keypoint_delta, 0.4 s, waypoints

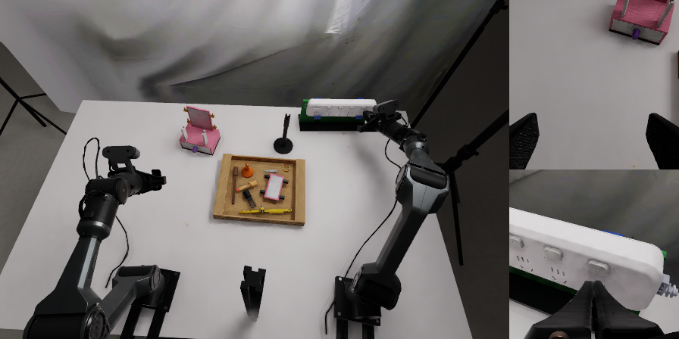R 408 799 704, -33 42 85, 93 -1 37, 0. L -312 703 391, -3 78 62, 100 0 5, 84. Camera 930, 0 86 51, 100 0 0

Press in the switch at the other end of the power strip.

R497500504501500501502500500 L500500500
